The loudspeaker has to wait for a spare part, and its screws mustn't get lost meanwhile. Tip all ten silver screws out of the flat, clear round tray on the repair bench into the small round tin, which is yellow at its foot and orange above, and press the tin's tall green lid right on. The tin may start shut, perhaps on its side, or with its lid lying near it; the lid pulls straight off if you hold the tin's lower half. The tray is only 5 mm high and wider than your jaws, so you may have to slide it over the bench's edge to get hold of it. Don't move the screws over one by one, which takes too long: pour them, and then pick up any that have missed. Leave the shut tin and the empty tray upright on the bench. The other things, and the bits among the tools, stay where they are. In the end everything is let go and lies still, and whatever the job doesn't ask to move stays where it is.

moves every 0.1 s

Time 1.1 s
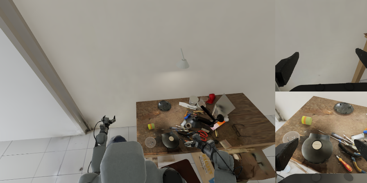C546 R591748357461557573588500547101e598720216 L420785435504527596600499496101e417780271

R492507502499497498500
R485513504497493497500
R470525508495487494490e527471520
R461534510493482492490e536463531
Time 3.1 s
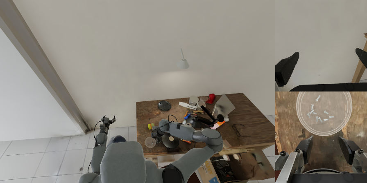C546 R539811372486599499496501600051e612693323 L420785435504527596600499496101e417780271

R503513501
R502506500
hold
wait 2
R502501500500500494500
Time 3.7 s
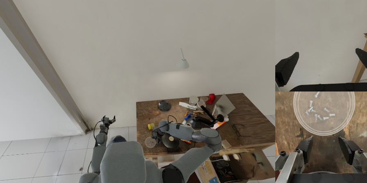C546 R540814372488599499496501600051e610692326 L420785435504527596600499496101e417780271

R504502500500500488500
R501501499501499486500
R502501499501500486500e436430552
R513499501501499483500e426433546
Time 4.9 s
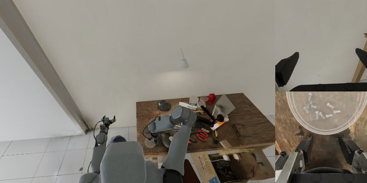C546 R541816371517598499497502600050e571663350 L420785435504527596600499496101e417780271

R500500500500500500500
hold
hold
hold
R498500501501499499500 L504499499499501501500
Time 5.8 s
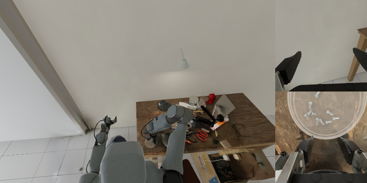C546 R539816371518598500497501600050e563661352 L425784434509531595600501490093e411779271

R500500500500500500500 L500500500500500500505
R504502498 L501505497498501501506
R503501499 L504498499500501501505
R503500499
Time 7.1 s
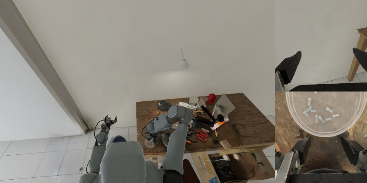C546 R540816371518598499497501600068e563661352 L427785433509532594599502489087e410779271

R489499498500500500526e475492503 L517497496496505503485e483494505
R483499499500500500508e467490504 L523494495495507504500e478492508
R479498502 L531491494495509505500
R474499501 L533491493494510505500
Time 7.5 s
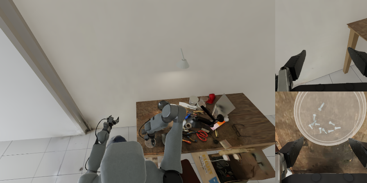C546 R533815370519598498498503600085e554659353 L437784430517541590598506479078e402775275

R467500500 L534491492494511505500
R466501499e472500504 L533491493494510505500
R467500499e471500503 L533493493494510506500
R468500500 L533495492495512509500
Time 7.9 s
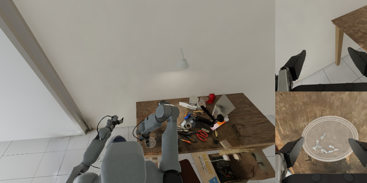C546 R520815369518598498498503600085e545660355 L450781427526550583593509465078e384762286

R473500500 L535497491495512508500
R476500500 L533498492494511508500e467449542
R481500501 L533498492495511508500e476449543
R483500501 L532497494496511508500
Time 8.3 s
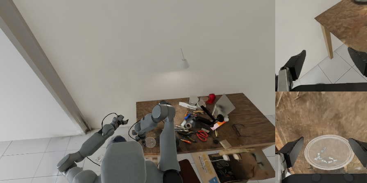C546 R512815368518598498498502600085e540661356 L465781422534559573585514450078e372744302

R490500501e489499499 L532500493495512507500
R495500502e491497499 L531501494495511507500e497454540
R502491503 L529503494495511508500e502455540
R505482503 L530504494496511509500
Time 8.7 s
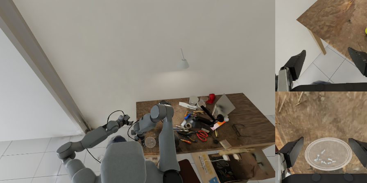C546 R511813368518598499497502600085e539658354 L479783418539568562574517435078e373727318

R513467505501501503500 L529506494496511508500
R520458508502503505500 L530507493496511507500
R530465515503508511500 L528508495496510508500e520463533
R534477518504511517500 L529509495496511508500e524463533
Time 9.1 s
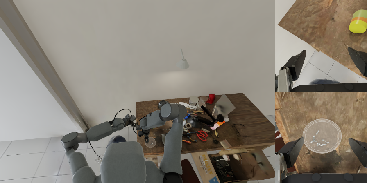C546 R519800373505600501504498600085e555648346 L492786413541575551561519423078e380715331

R542485520504513518500 L528509496497511508500
R539486519504513518500e566497469 L526510496497510507500
R538487520504513518500e563503466 L528512494496510507500e532473525
R539487522504513518500 L527512496497510508500e535471525
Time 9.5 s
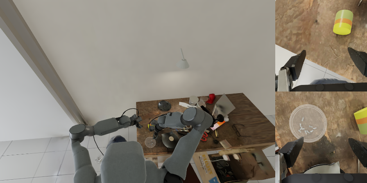C546 R535795381479597508522496597085e583648333 L505791409541582540546519413078e392705341

R539487524504513518500 L527511497498511508500
R539486525505513518500 L526512497497510507500
R539486525505513518500e551527460 L523512497497509507500
R540487524505513518500e546531461 L522510498498508506500e539475515
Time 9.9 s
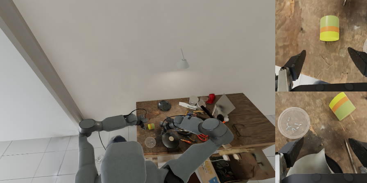C546 R549790390456588520540499592085e604656318 L517796405539587530530519407078e406699348

R531489521504510514500 L514507500499505505500e532472511
R524492516503508509500 L505503504500503504500
R511494510502504505500 L500502504
R504498503 L499500503e504494501
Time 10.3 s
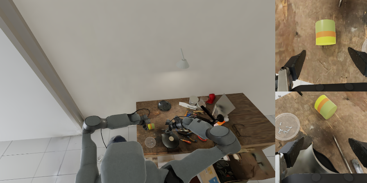C546 R557788394449582527548501588085e612663311 L520798405537589528526519405078e414692351

R499498501 L499499502e503494500
R499498501 L499499503
R499499501 L499499502
hold
hold
R499499501
R499499501
R499499501
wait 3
R495505494 L497491498
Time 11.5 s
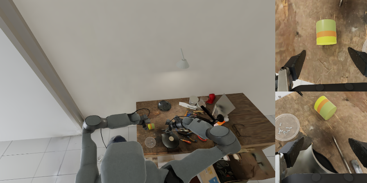C546 R557787394448581527548501588085e612663311 L520797406537589528526519405078e414690350

R490511488 L495481496
R484520478 L478476500e485469493
R480527471 L464478504e478463489
R480528470498495495495 L447490512
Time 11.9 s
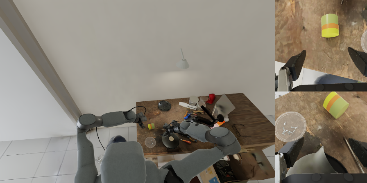C546 R551795386449582526547501588085e612664312 L509789407538588528526519405078e407681347

R482526473497490491495 L446500513
R485518483498487489489e483493524 L444505514
R490515486497486488492e481493525 L445504515e478488487
R491513490498487487488 L445503517e480489487
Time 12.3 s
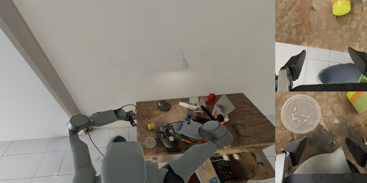C546 R546803379459590515531498595074e605662321 L488790413538588527526519405078e396677342

R491513490498486488492 L443504518
R491514488498486488488 L443504518
R493514489497487488492 L444504517
R492513490497486488488 L457503514
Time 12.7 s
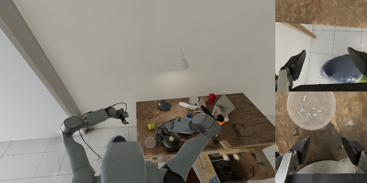C546 R543808375474596504511499599061e593659333 L466791419537589528526519405078e389676338

R493514490498486487492 L469502510
R493511491498489490491 L486501504
R494509492498491493494 L494501502
R498505496499495496500
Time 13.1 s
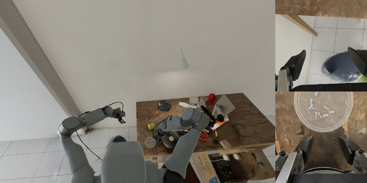C546 R541812372486599499497501600051e583658341 L460791421537589528526519405078e387676336

hold
Re504502499
Re504502499
hold
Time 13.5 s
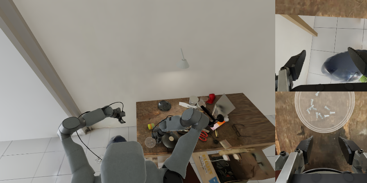C546 R540812372486599498496501600051e582658341 L460791421537589528526519405078e387676336

hold
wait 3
R501502500501500494500
R502503500501500488500
R497503500501499486500
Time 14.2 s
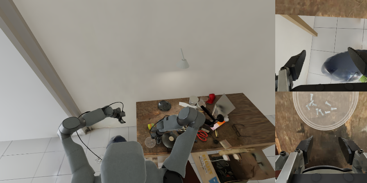C546 R542813371498600499497501600051e577658344 L460791421537589528526519405078e387676336

R498504501501499486500
R498504500501499487500
R499504501501499486500
R498505502501499492500e461497511
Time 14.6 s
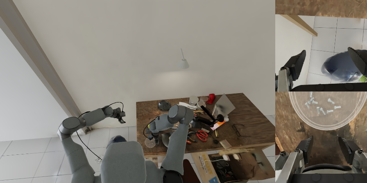C546 R541815371517599498497502600051e564658350 L460791421537589528526519405078e387676336

R497506503e471496506
R505504504
R503503504
R501503503
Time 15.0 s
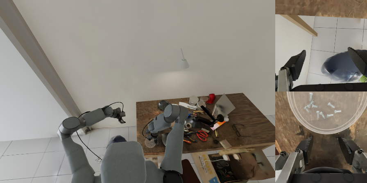C546 R541816371518598499496502600051e558657352 L460791421537589528526519405078e387676336

R501504503e490499502
R501503502e490499502
R500500500500500500500
hold
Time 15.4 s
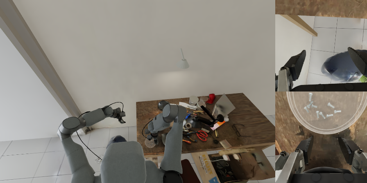C546 R541816371518598499497502600050e555657352 L460791421537589528526519405078e387676336

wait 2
R498500501 L502499499
R495500502501500500500 L503499499
R490500502 L507498498
R486500501 L510498498
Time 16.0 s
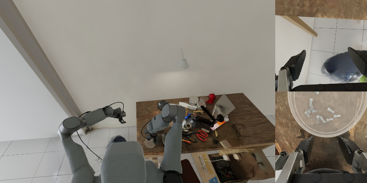C546 R539816371518598498497502600050e554657353 L462791421537589528526519405078e388676337

R480500500 L515496496
R475500500 L517495496
R472500501 L520494495
R471500501 L521494495
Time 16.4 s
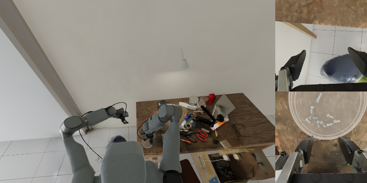C546 R529816370519598498497502600050e549658354 L469790419537589528526519405078e390675338

R471500501 L521495494
R471500500 L521495494
R471501500 L521496495
R471501500 L522495495
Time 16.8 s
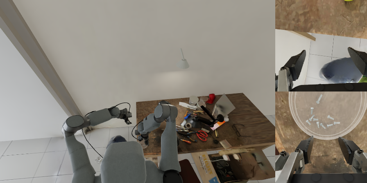C546 R518816369519598498497502600050e543660355 L478789417537589528526519405078e393675340

R476500501 L522497494
R480500501 L522499494
R485500502 L522500493e514495506
R487500502 L521501493e515494506
